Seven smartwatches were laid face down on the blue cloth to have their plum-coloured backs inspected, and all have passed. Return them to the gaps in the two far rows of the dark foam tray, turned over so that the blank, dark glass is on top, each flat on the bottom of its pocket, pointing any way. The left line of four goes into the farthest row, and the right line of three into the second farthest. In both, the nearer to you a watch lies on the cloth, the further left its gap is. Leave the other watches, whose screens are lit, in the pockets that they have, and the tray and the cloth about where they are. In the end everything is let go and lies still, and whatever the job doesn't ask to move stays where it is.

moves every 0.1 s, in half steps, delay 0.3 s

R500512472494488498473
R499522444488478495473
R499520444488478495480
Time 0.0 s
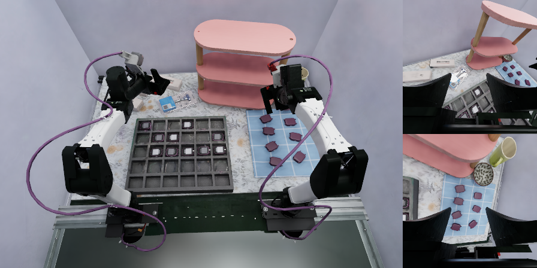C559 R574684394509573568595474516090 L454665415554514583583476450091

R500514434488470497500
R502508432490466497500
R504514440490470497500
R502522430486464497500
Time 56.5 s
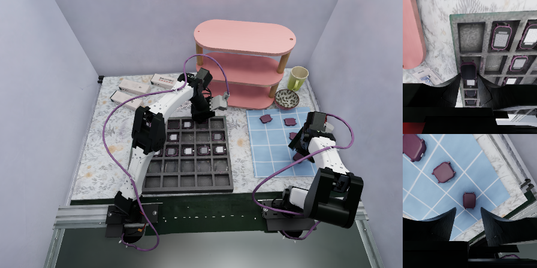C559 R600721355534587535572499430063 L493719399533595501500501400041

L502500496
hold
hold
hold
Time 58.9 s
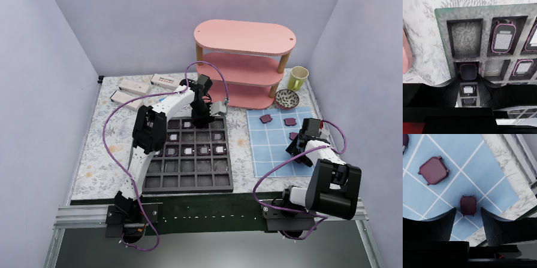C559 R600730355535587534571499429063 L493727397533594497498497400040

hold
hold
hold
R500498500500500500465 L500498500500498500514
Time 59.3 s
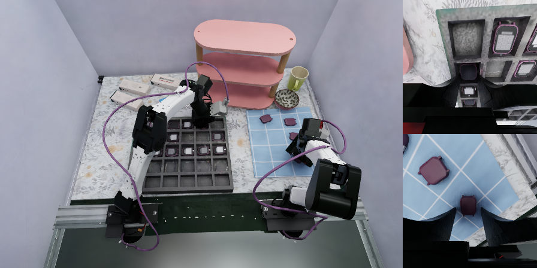C559 R600730355535587534571499429063 L493727398533594498498498400040

R500500500500500500465 L500498500500498500508
R500498500500500500474 L500498500500498500506
R500498500500500500490
R500498500500500500490
R500498500500500500490
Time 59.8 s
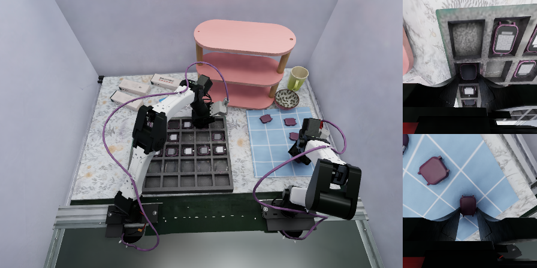C559 R600730355535587534571499429040 L493727398533594498498498400046

R494474502502498504490 L500486500
R488448505502498506490 L500474500
R471428508507494520490 L500454500
R461414518512490533490 L500432500
R445420517513486543490 L498410498511502489500
R431430510509484551490 L496404494519504477500
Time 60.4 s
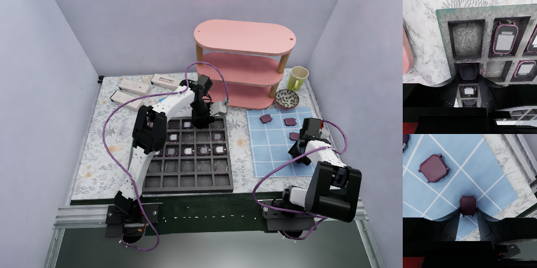C559 R599728354534588534571500430040 L493727398533594498498498400046

R417434509507480555490 L491406479526508468540
R407430512507480557490 L499398482537510460540
R399426518506480559490 L502398492545512453534
R393426519506480559490 L504406496547514453506
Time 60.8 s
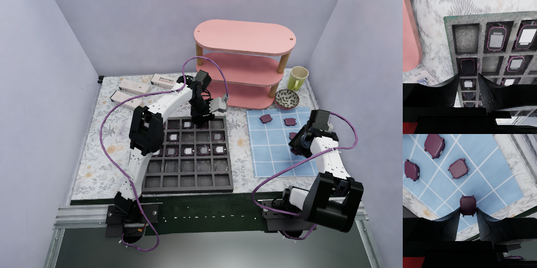C559 R592716358517589543574517435040 L493718396537593500498501400051

R389432519503482556490 L506420494545514455500
R389438517501482556490 L508430495543514459500
R405450514497486548490 L512442499536512464500
R409450514497488546490 L510444497534514466500
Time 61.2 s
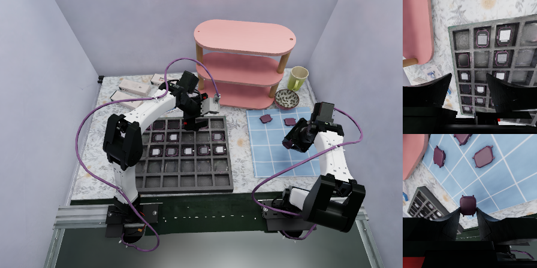C559 R581707361493588548574537443040 L490705389553584512496517402090

R409446516497488546490 L506442492536514466500
R415448517499488542490 L503450488532512470500
R413446521499488544490 L501446482534512468500
R409444520497486546490 L505440484536514466500
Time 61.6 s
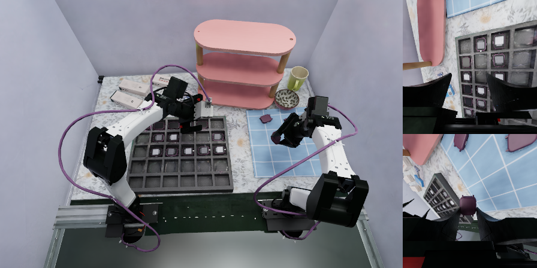C559 R567701363472584546570551449040 L490698384567572520495532405090

R414448523497488542490 L503450486534512470500
R410444525499486544490 L503450482536512470500
R408440526501486544490 L505448482538514468500
R416442527501486542490 L505454484534512470500
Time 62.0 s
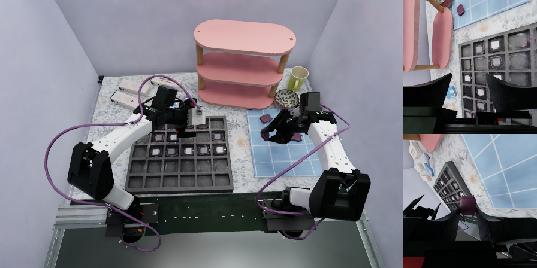C559 R556696365456579542564561453040 L488693379576560525495543410090

R412440529501484544490 L505452482536514470500
R410440529501484546490 L505450482538514468500
R420444525501484542490 L505458484534512472500
R414442523499482544490 L507452482536514470500
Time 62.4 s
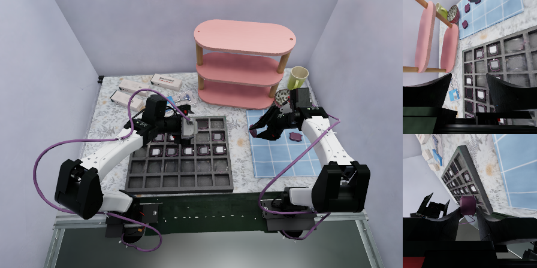C559 R544692366441572537557569456040 L487689373584546528497555417090

R410438525499480548490 L509442485540514468500
R427442522500482540490 L509452489534512474500
R421442517497478544490 L511450487536512472500
R419440517497476548490 L513442489538512468500
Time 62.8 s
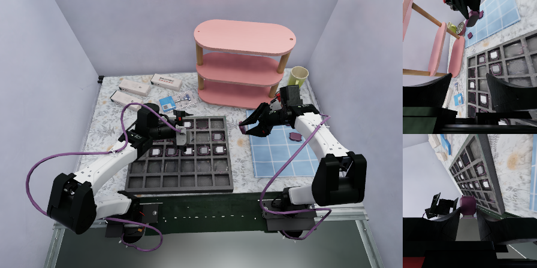C559 R533688368428562531548577458040 L487685368591531527500566425090

R411440515495472552490 L517446489540514466500
R409442508495466554490 L521444491542516465500
R416444499493466554490 L526440500544514465500
R422446493495466552490 L530448506542514467500
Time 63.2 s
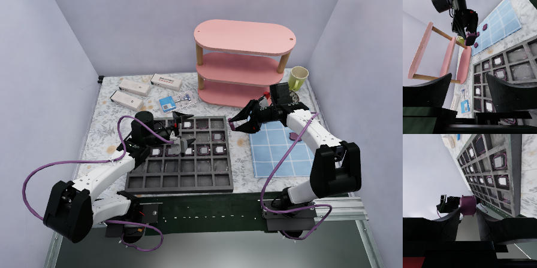C559 R522685370417550522539582459040 L488681364596516525504577436090

R446452493498474540490 L529460510538512472500
R470466492498480528490 L529466514534510474500
R492478494497488518490 L541470519527506480500
R500486494497492512490 L549476521519504485500
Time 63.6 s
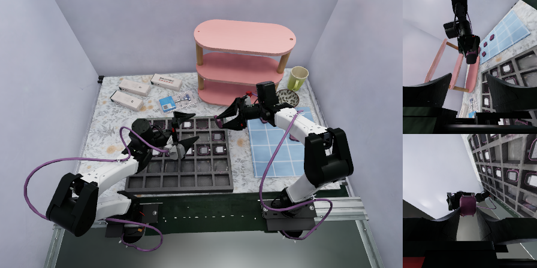C559 R509680371406533509526588460040 L491676363598498519511586450090

R502494494496494508490 L545480519511500491500
R502498494496494508490 L538476526509496491500
R502500496496494506490 L534474534509492491500
R502502498496496504490 L534482538506492492500
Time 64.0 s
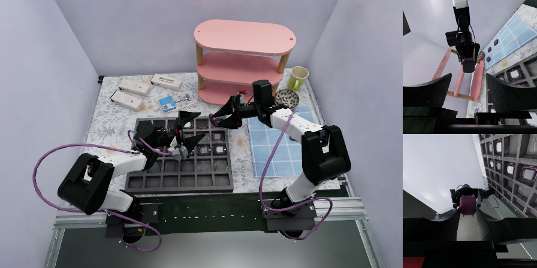C559 R506677370403525505522590462040 L497676364599491512513589457090

L526488536504492494500
L520488533504490494500
R504500502 L518488531506490494500
R502500504 L520492529506492494500
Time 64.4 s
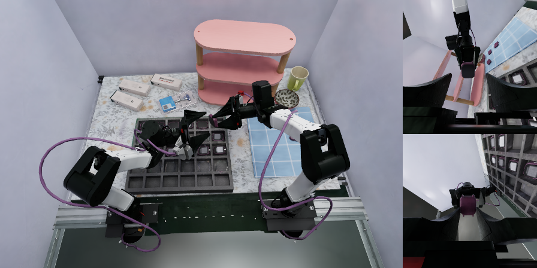C559 R506677369403523502520590460040 L501676365599489510514590458090

L522496531506492494500
L520496531506492494500
L518490529506492494500
L514484527506492494500
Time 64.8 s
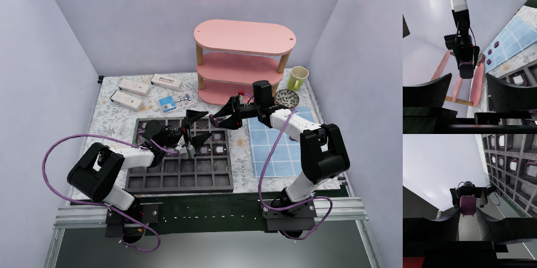C559 R506677369403522501520589460040 L503678366599489510514590458090

L513480525506492494500
L511480523506492494500
L511482523506492494500
L511482523506492494500
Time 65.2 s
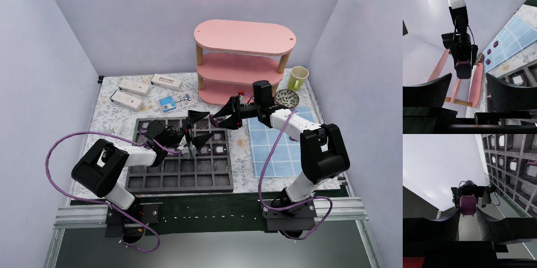C559 R506677369403522502520589460040 L504679367599489510514589457090

L509486521506492494500
L505492514504494496500
L502496508
hold
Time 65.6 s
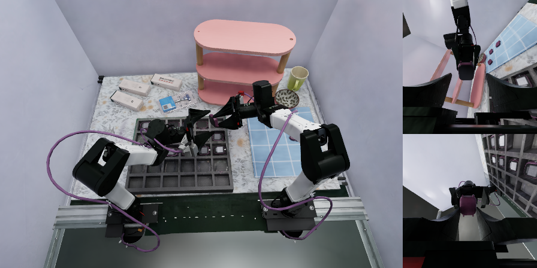C559 R506677369403522502520589460040 L505678368599488511516590459090

hold
hold
L500504498
L500504498
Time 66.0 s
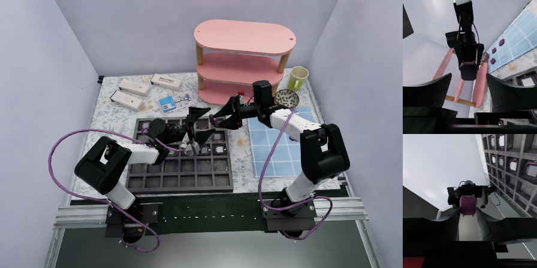C559 R506677369403522502520589460040 L505677370598486514518590461090

hold
L500504498
hold
L500504498
hold
L500502498498500502460
L500502498498500502460
L500502498498500502460
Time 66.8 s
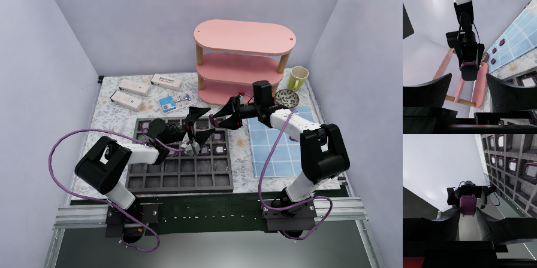C559 R506677369403523502520589460040 L505677370598486514518590461090

L500502498498500502476
L500500498498500502480
L498498498500500500489
L498498498500500500489
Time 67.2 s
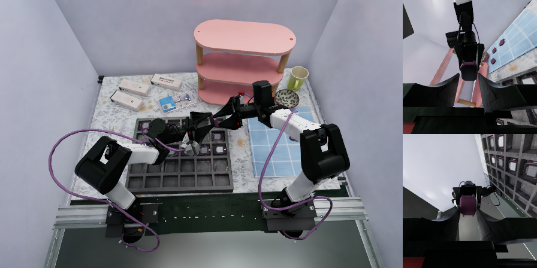C559 R506677369403523502520589460040 L506677370598486514518590461045

L498498498500500500489
R500498500502500500525
R500498500502500500525
R500500500502500500521
L500496498
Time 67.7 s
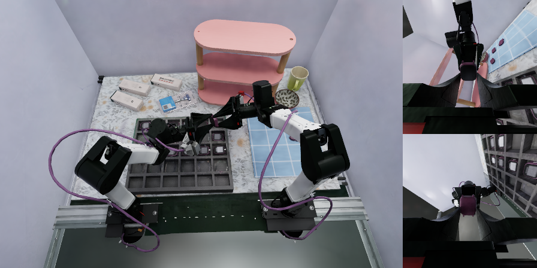C559 R506677369403523502520589460041 L506677370598487514518590461040

L500496498
L500496498
L500496498
R519502509500506494500 L480498493500498502490
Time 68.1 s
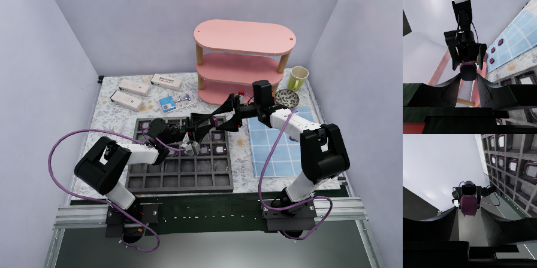C559 R506677369403523502520589460063 L506678370598487514517590460040

R539504518499512486500 L463498488496496504490
R555510525498522474500 L449504487489490511490
R562512528496530466500 L442516490481486519490
R561518520495532458500 L440534502472482526490
R561520512493534455500 L439554508466480530490
R563520514495534454500 L435572514460478534490
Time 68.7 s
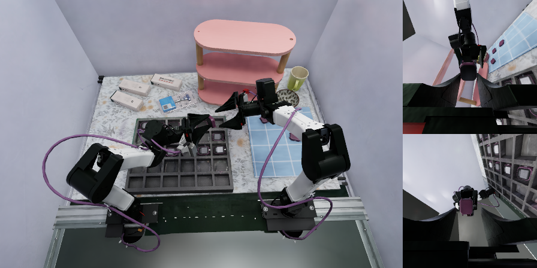C559 R510678373404529508523588458063 L502673367598487515518591461040

R567526516495536452500 L431582518458476535490
R571530518495536450500 L427580520458476537490
R573532519495536450500 L423572517460476536490
R575532521495534450500 L421562519460478536490
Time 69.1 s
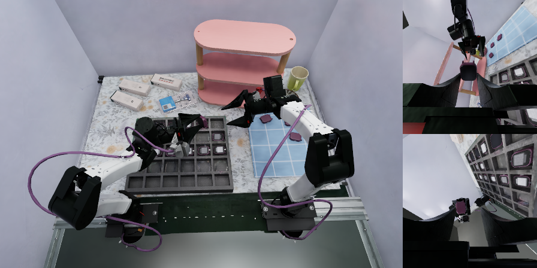C559 R518680377414547521532581452063 L494672366597497522513589456040

R577532521495534448500 L419554519462478534490
R577530523497534448500 L417552519462480534490
R579534523497534448500 L415556515462482534490
R581538523497534446500 L413556511462484534490
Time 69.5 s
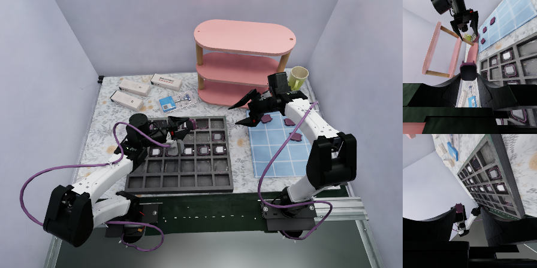C559 R526685381431565532542571444063 L482679368593515533506583444040

R581538523497534446500 L415556509462484532490
R581540525499534446500 L415560509460486532490
R579542527497534446500 L417566509458486531490
R575548527495534446500 L415566509458486529490
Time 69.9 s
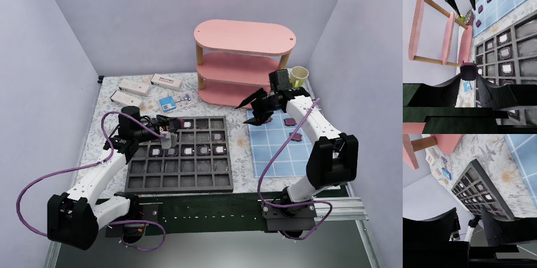C559 R535689385453579539549560437063 L470683371585533540502575434040

R574550529495534446500 L415562507458488529490
R571550526497534444500 L418560505460488528490
R571548524497534444500 L420556505460490528490
R571544526499534444500 L422558503460490528490
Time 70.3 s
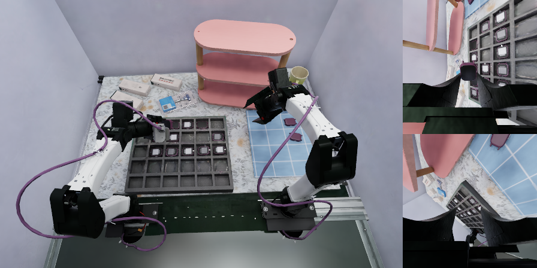C559 R545694389479587545553549430063 L458690374576551540498564423040

R570542530502534442500 L424558503458490527490
R570542528502534442500 L426558503458488525490
R568540530504534440500 L428558502458488525490
R566536532506534440500 L430558500458488525490
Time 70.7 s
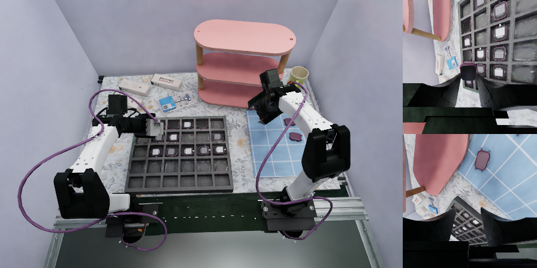C559 R553702393506590544555534424063 L446696377565567536495551414040

R564534532508532438500 L432558500456490525490
R562530530510532438500 L438558498456490523490
R558528530510530436500 L442558494454488523490
R549512523511524453500 L457544487465490516490
